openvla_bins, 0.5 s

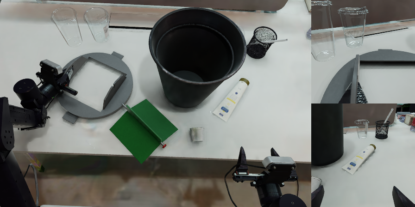R 296 141 681, 0 -80 59, 100 5 7, 87. L -317 -124 872, 45 -71 54, 89 43 -18, 6. Camera 793, 2 -44 -90

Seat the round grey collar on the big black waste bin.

128 128 128 128 128 128 255 127 128 129 128 128 128 0
